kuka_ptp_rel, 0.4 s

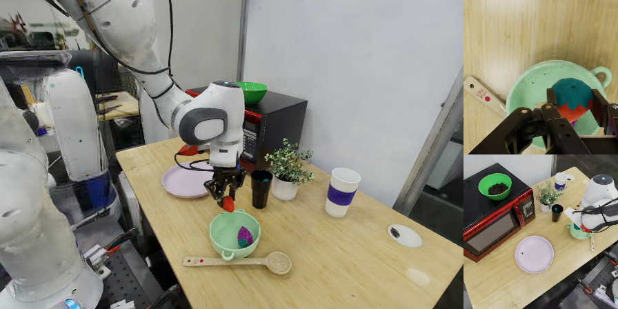R joints -10 -2 1 -151 0 150 83, 422 -64 126, 0 1 -100, 100 -7 0, 40. Camera 58 -475 598, 59 63 -50, 74 -68 1

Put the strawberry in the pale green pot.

PTP_REL {A1 0.09, A2 8.96, A3 -0.38, A4 0.50, A5 0.21, A6 8.46, A7 -0.39}
GRIP(0.4)
